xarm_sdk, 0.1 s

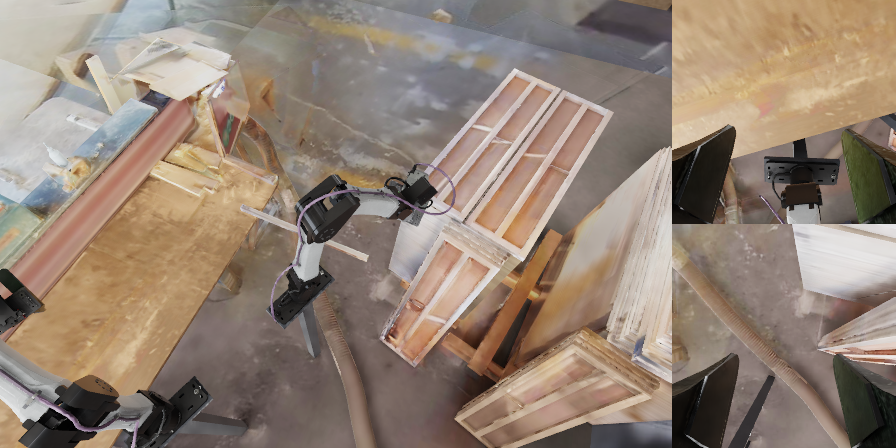R -44 -637 54, 31 -60 -74, -93 -35 -10, 78. L 278 272 309, 50 0 -87, 1 -100 0, 87. Camera -335 -32 1060, 35 -36 -86, -72 -69 0
right.set_servo_cartesian([-44.3, -636.8, 53.7, -172.1, -42.0, -74.9])
right.set_gripper_position(765)
left.set_servo_cartesian([277.8, 271.7, 309.4, 179.9, -29.7, 0.3])
left.set_gripper_position(850)

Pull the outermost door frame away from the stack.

right.set_servo_cartesian([-69.1, -648.4, 45.8, -172.3, -45.9, -75.4])
right.set_gripper_position(704)
